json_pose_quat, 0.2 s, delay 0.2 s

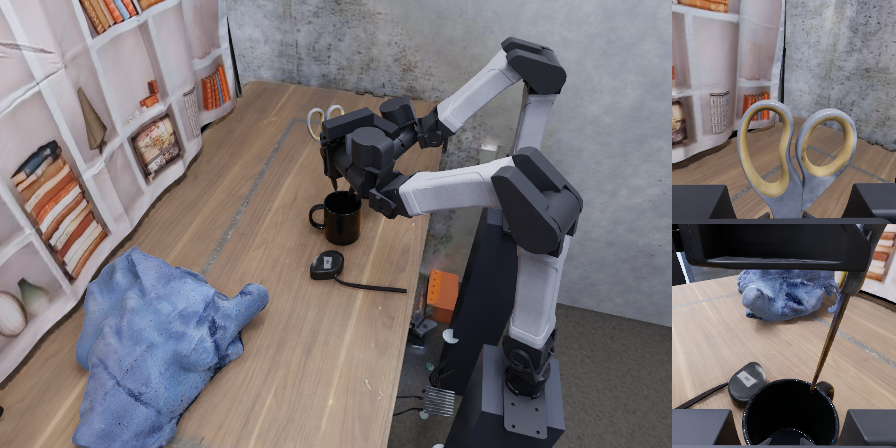R 390 -80 108, 54 80 -27, 83 -56 0, 22. L 447 -53 236, 64 -77 -1, -76 -64 8, 24. Camera 228 751 807, 18 -71 -68, -97 -25 0
{"right": {"position": [0.390, -0.080, 0.108], "rotation": [0.285, -0.704, -0.374, -0.532], "gripper": 0.022}, "left": {"position": [0.447, -0.053, 0.236], "rotation": [0.324, 0.655, -0.273, 0.626], "gripper": 0.024}}

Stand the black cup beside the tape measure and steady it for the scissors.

{"right": {"rotation": [0.285, -0.706, -0.373, -0.530], "gripper": 0.021}, "left": {"position": [0.440, -0.051, 0.178], "rotation": [0.324, 0.662, -0.273, 0.619], "gripper": 0.000}}
